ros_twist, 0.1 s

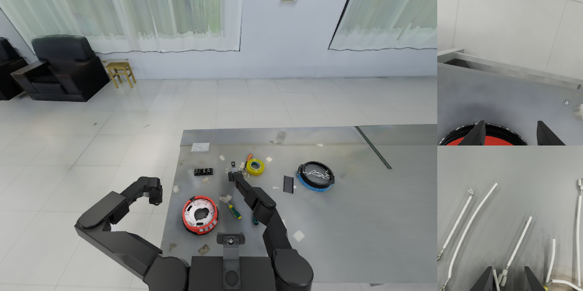R 700 -51 13, 66 12 -74, 20 -98 2, 24. L 392 416 188, -4 17 -98, 98 21 0, 39. Camera -91 21 1158, 69 3 -72, 2 -100 -2

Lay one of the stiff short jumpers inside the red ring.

right_twist: {linear: {x: 0.000, y: 0.000, z: 0.000}, angular: {x: -0.03, y: -0.02, z: 0.00}}
right_gripper: {position: 0.018}
left_twist: {linear: {x: 0.000, y: 0.000, z: 0.000}, angular: {x: 0.00, y: 0.00, z: 0.00}}
left_gripper: {position: 0.040}
